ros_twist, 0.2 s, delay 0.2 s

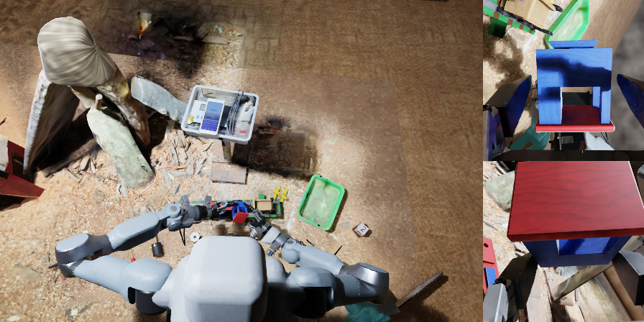R 338 -24 275, 64 76 0, 45 -38 81, 64. L 328 14 298, 23 -84 -50, 45 -37 82, 76. Camera 25 -30 1568, 40 1 -92, 3 -100 0

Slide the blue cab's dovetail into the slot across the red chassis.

right_twist: {linear: {x: 0.000, y: 0.000, z: 0.000}, angular: {x: 0.00, y: 0.00, z: 0.00}}
right_gripper: {position: 0.023}
left_twist: {linear: {x: -0.007, y: 0.023, z: 0.012}, angular: {x: 0.00, y: 0.00, z: 0.00}}
left_gripper: {position: 0.077}
